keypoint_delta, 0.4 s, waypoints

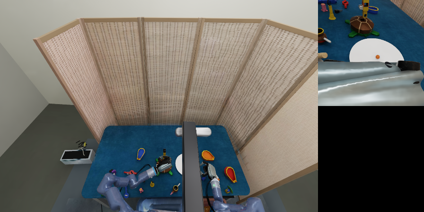R 350 1182 425, -80 49 33, 28 -18 94, 36, tips -34 79 132, -32 138 133, -28 83 92, -42 84 79, -72 97 93. L 45 1074 479, -3 25 97, 100 -1 3, 17, tips 16 84 122, 13 125 124, 15 85 84, 29 85 71, 58 99 87. Camera 1302, 0 72 70, 100 0 0

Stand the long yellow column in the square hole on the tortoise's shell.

R500500500501499504499501496t500500500i500500500 L501500501481504499515504500t500500500
